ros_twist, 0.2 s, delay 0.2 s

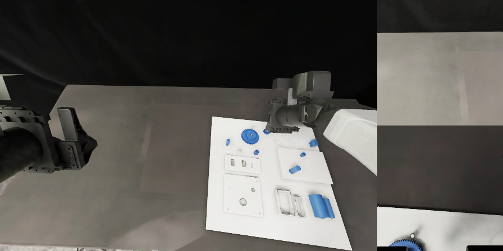R 487 -265 64, 55 -2 -83, -4 -100 0, 12. L 344 243 236, 78 -3 -62, -3 -100 1, 74. Camera 212 8 533, 52 1 -85, 1 -100 0

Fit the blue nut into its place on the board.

right_twist: {linear: {x: 0.011, y: 0.027, z: -0.018}, angular: {x: 0.00, y: 0.00, z: 0.05}}
right_gripper: {position: 0.000}
left_twist: {linear: {x: 0.000, y: 0.000, z: 0.000}, angular: {x: 0.00, y: 0.00, z: 0.00}}
left_gripper: {position: 0.074}
